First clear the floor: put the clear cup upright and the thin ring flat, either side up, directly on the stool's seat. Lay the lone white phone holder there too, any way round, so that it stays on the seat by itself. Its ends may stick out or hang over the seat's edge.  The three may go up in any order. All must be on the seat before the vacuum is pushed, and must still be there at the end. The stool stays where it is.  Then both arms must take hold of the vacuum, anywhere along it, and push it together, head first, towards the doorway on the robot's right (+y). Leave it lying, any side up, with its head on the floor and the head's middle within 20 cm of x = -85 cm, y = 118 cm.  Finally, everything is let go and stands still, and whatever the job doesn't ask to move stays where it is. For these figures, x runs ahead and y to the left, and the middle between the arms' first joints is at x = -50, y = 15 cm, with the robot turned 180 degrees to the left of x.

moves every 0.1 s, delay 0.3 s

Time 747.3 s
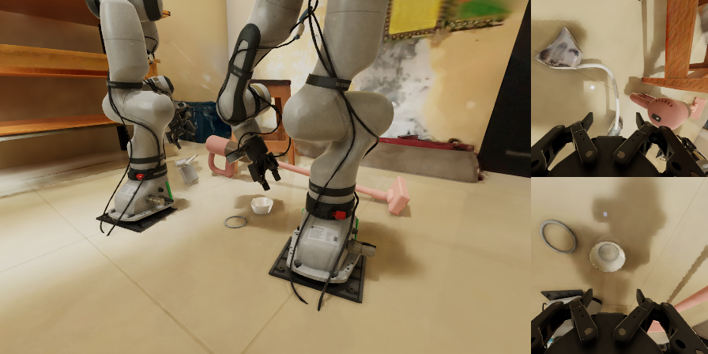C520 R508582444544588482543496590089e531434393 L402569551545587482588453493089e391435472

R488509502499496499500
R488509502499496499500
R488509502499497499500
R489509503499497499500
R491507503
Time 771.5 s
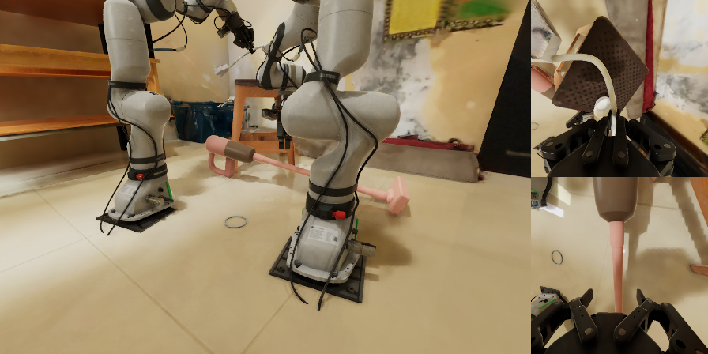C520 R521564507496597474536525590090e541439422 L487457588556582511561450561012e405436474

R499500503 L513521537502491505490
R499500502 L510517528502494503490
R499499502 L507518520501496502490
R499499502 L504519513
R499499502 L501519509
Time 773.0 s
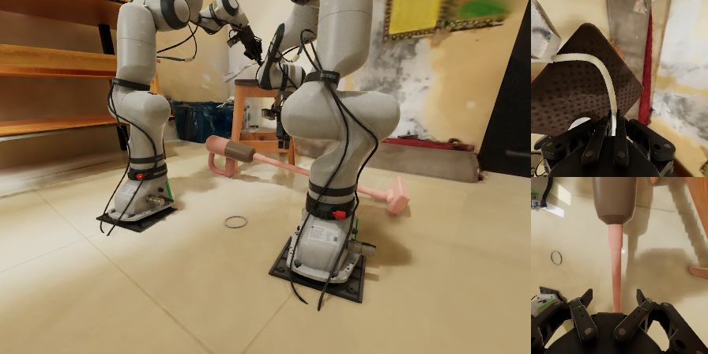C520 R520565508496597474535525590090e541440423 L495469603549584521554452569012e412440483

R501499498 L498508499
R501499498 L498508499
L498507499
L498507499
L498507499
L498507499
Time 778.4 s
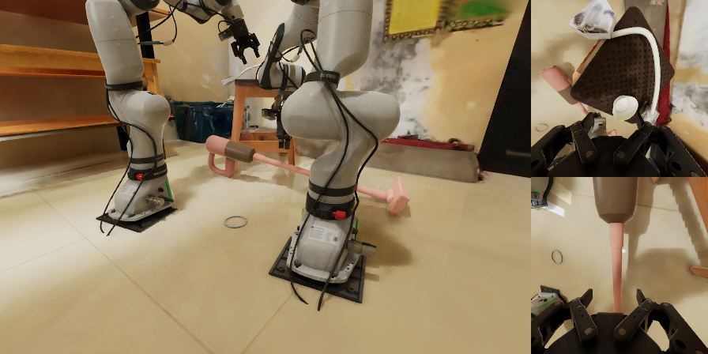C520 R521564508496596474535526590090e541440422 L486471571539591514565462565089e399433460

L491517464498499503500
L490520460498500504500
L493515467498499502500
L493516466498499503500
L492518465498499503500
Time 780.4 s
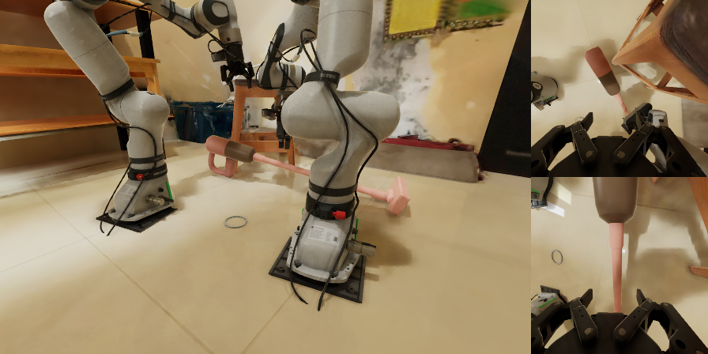C520 R521564508496596474535526590090e541440422 L475505523517598500577486562089e383436433

L499521470498501502500
L499525467497501503500
L501518473
L502519472498500501500
L504521471498500500500
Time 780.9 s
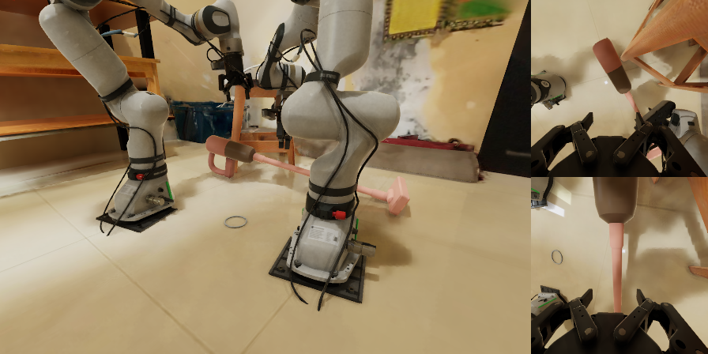C520 R521564508496596474535526590090e541440422 L473516512510599497580494560089e381438430

L504525466497501500500
L506519471
L507519469497500498500
L508520467497500498500
L508524463496500499500
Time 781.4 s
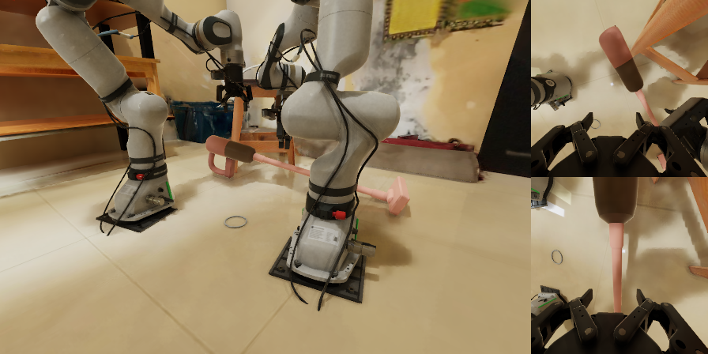C520 R521564508496596474535526590090e541440422 L471527503503600494582501557089e379439428

L508518469497500498500
L509519468497500498500
L509520466497500497500
L510524462496501498500
L510517468497500497500
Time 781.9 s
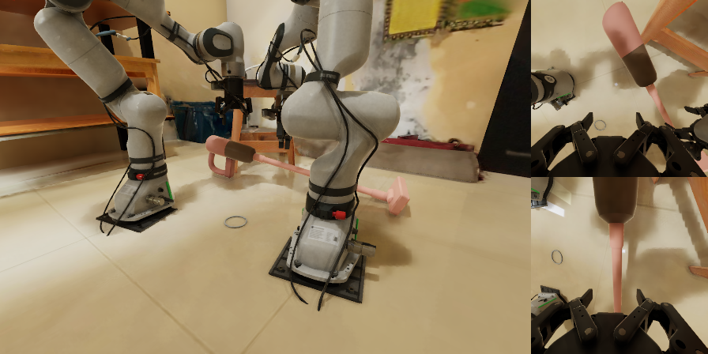C520 R521564508496596474535526590090e541440422 L470537493499600492584505554089e378439427

L510518467497500497500
L511519465497500497500
L511523460497500497500
L511517466497500497500
L511518465497500497500
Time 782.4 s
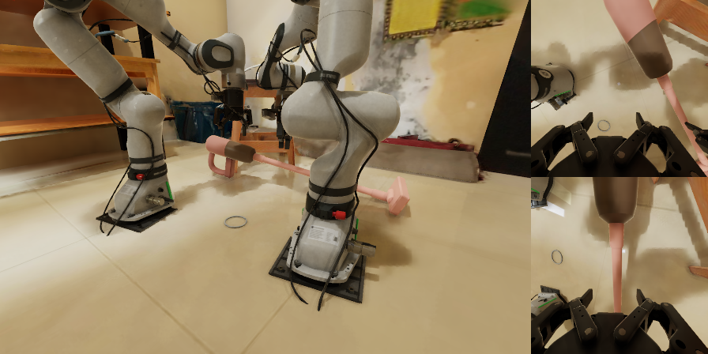C520 R521564508496596474535526590090e541440422 L469547483497600491585508551089e377440427

L512519463496500497500
L513524458496500497500
L513518465496500497500
L513519463497500497500
L514520460496500496500
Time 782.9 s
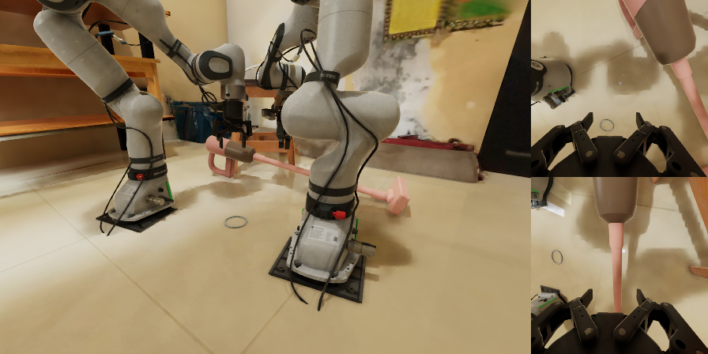C520 R521564508496596474535526590090e541440422 L469557473496599490587508548089e376440427

L514523455496500496500
L512517461496500497500
L512518460497500497500
L513519458497500496500
L514522452497500496500
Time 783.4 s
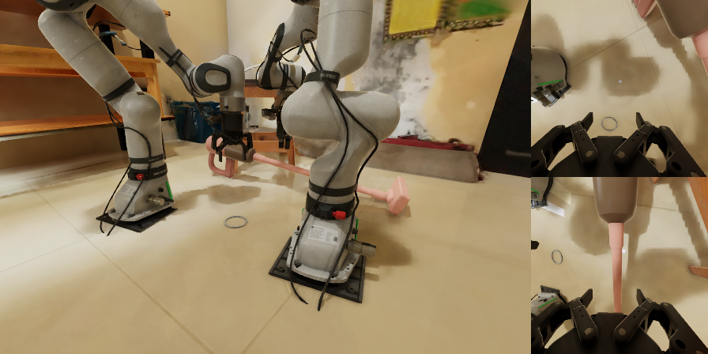C520 R521564508496596474535526590090e541440422 L470567462497599490589508545089e377439429

L512517459496500497500e514495507
L511517458496500497500e518495507
L512518456496500496500
L513521451496500495500
L511517457496500496500
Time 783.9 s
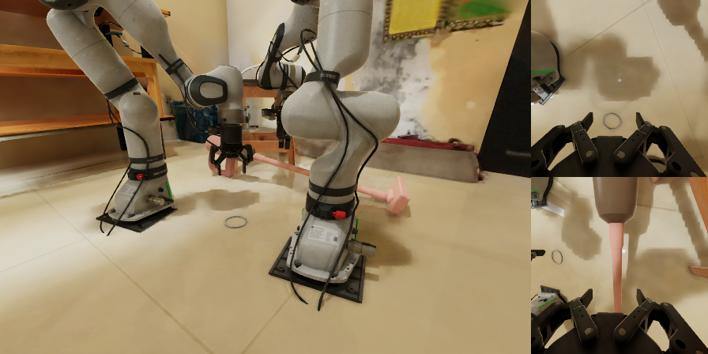C520 R521564508496596474535526590090e541440422 L471575451498599490591506542089e381437432

L510516458496499497500
L510514461496499497500
L510513462496499497500
L510512463496498498500
L510508468496498498500
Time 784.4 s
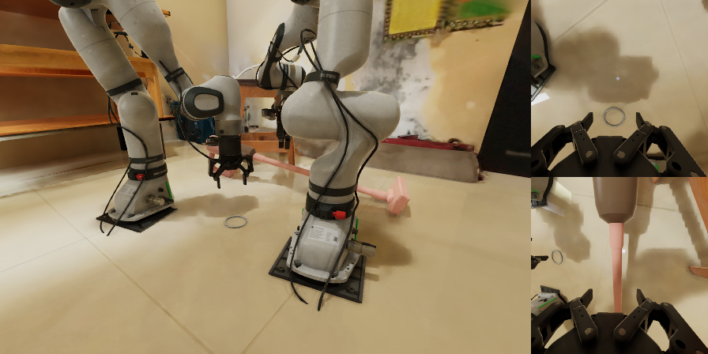C520 R521564508496596474535526590090e541440422 L472583440502599490592502539089e387436434

L510506471496497499500
L511504472495497499500
L512503473495497498500
L512503473495497498500
L511503474496497498500
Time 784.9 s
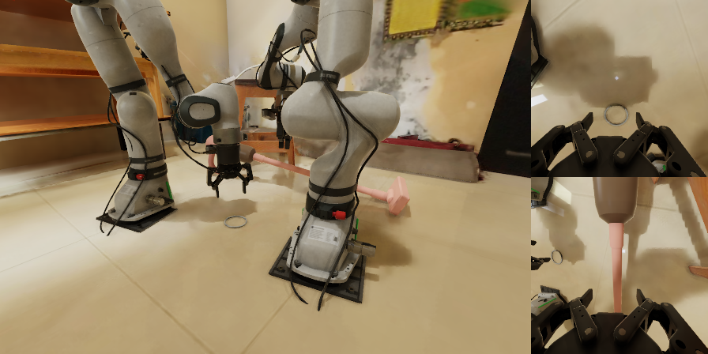C520 R521564508496596474535526590090e541440422 L472588434503600491593500537089e394434437

L511503474496497499500e518500503
L511502475496497499500
L511500478495497499500
L512498482495496499500
L512497485495496499500
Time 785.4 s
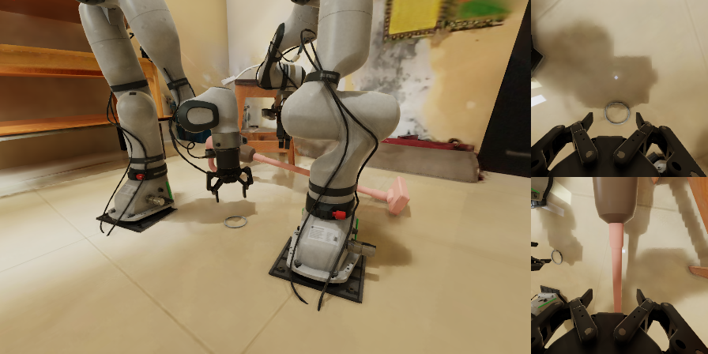C520 R521564508496596474535526590090e541440422 L472590431504599491594499535089e399434438

L512496486496496499500
L512496486496497499500
L512495486496497499500
L512495486496497499500
L512495486496497499500
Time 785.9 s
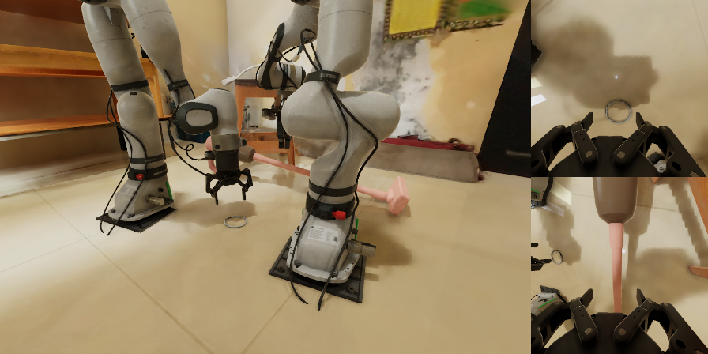C520 R521564508496596474535526590090e541440422 L472591429504599490593499536089e401434439

L512495486496496499500
L512496486496496499500
L510496488496497500500
L508497490497497500500
L507498491497497500500
L507498491497497500500
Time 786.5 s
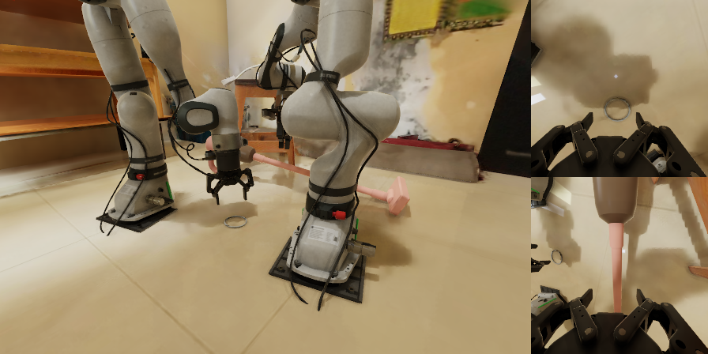C520 R521564508496596474535526590090e541440422 L473591428505599490593499536089e401434438

L507498491497497500500
L507497491497497500500
L507497491497498500500
L507497491497498500500
L506497492497498500500
L506497492497498500500
L506497492497498500500
L506497492497498500500
L506497492497498500500
L505498492497498500500
L503499494
L501500496
L500500497
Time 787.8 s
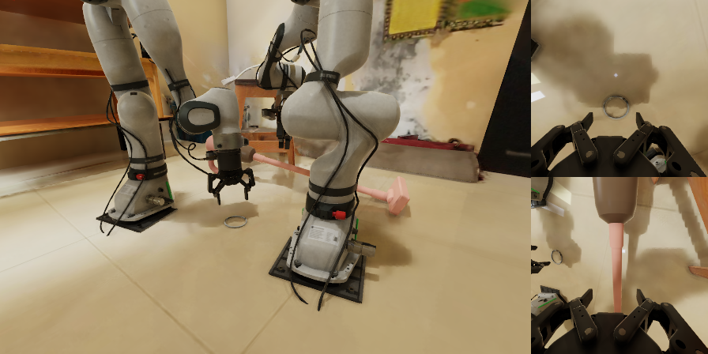C520 R521564508496596474535526590090e541440422 L474590427506599488593499538089e401434439

hold
hold
L501510494
L502520490
L503520491
L503524491
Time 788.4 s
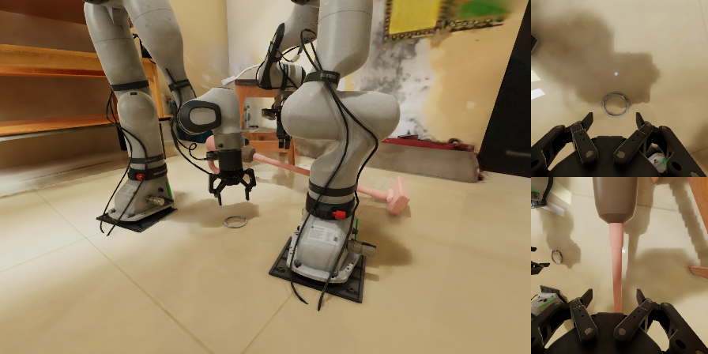C520 R521564508496596474535526590090e541440422 L475590426506599487592500539089e403434440

L503524492
L503523493
L502521494
L502518495
L502516495
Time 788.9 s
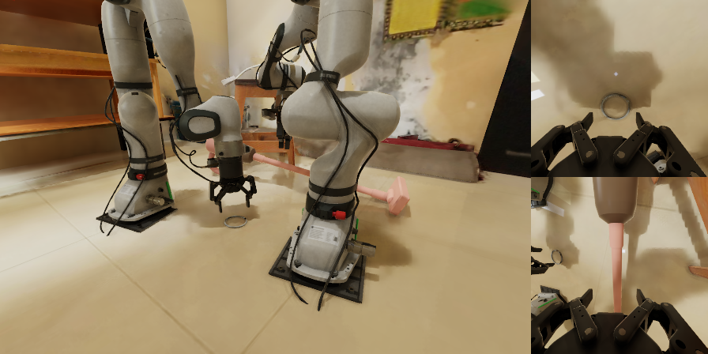C520 R521564508496596474535526590090e541440422 L476596424506599487593500538089e415435445

L501512494
L501511494
L501510495
L501510495
L500507496
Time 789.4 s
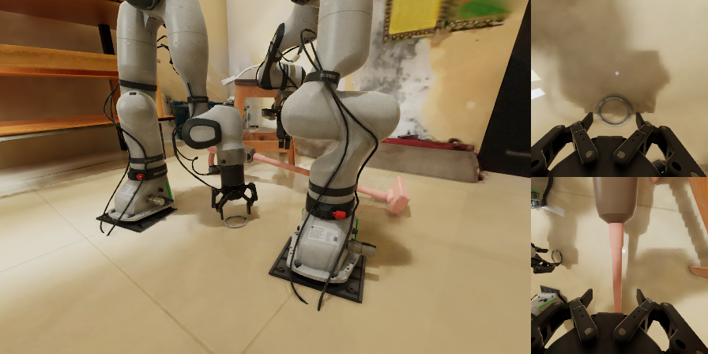C520 R521564508496596474535526590090e541440422 L476602423505599486592501538089e426439451

L500505496
L500503497
L501502498
L501501498
hold
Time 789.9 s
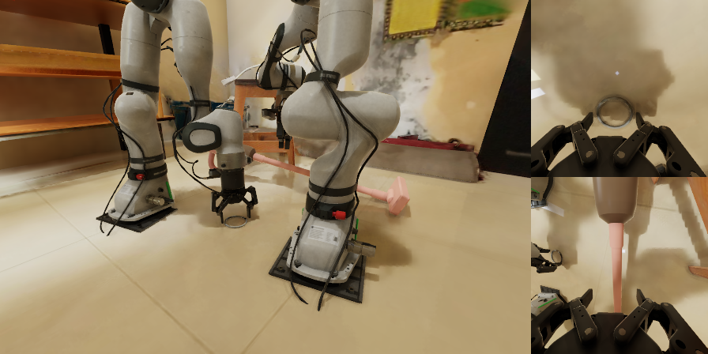C520 R521564508496596474535526590090e541440422 L476605422505599486592501539089e430440451

hold
hold
hold
hold
hold
hold
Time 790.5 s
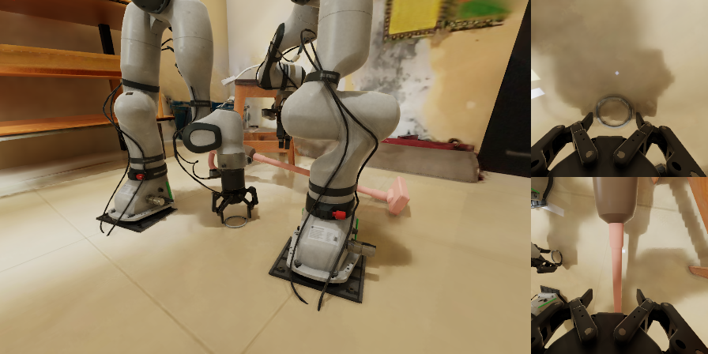C520 R521564508496596474535526590090e541440422 L477605422505599486592501539089e431440451

L498500502
L498500502
L498500502
L498500502
L498500502
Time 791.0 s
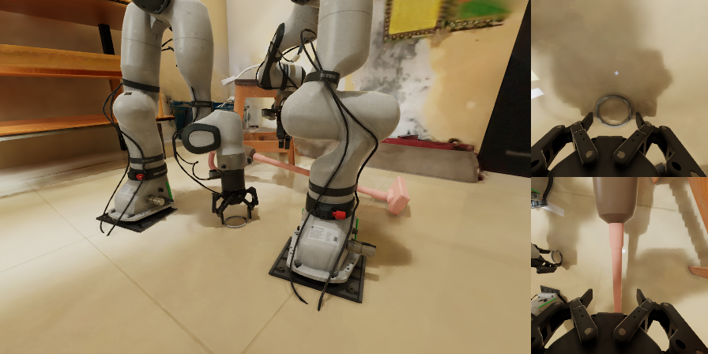C520 R521564508496596474535526590090e541440422 L477605421505599486592500539089e431441451

L498500502
L498500502
L499500502
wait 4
L500499501501500500477
L500499501501500500477
L500499500500500500480
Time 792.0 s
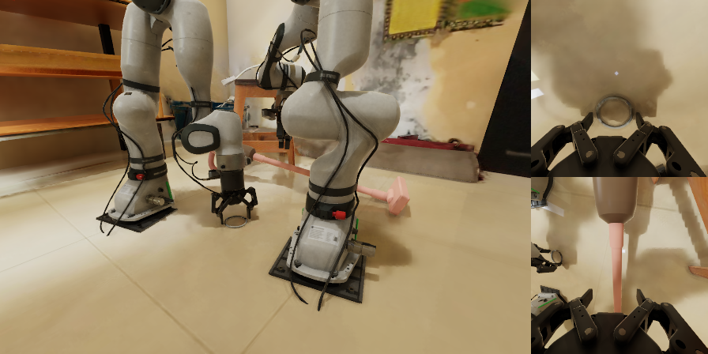C520 R521564508496596474535526590090e541440422 L476605422505599486592500539089e431441451

L500499499500500500489
L500499499500500500489
L500499499500500500489
hold
hold
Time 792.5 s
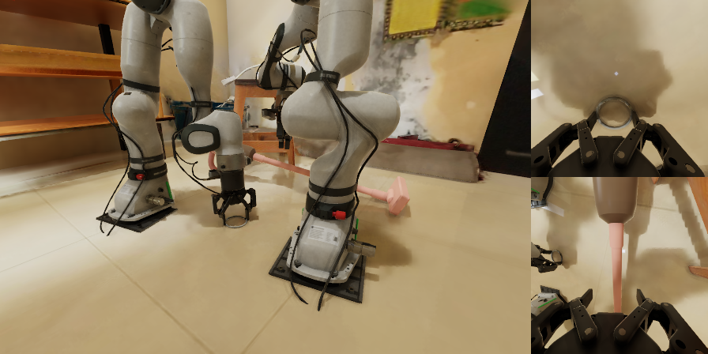C520 R521564508496596474535526590090e541440422 L476605422505599487592500538076e430440450

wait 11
L500484501
L500468503500499500490
L502456524502495502490
L504450548506494503490
L506449568508493503490
L506448577509493502490
L503448578508493502490e422503461
L501448576507493502490e435508465
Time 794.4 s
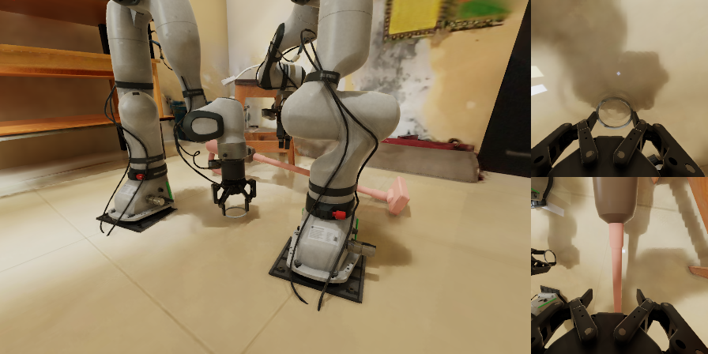C520 R521564508496596474535526590090e541440422 L477595425502599487590504544076e415436446

L499447574506494502490
L498446571505494502490
L498443567504494501490
L499440564503494501490
L498438560502495500490
